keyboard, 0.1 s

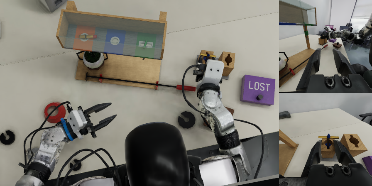R 205 1005 386, 8 36 93, 100 1 -9, 30. L -80 937 209, 89 0 45, 45 -1 -89, 29. Camera 1085, 0 96 27, 100 0 0

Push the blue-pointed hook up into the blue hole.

R> x1
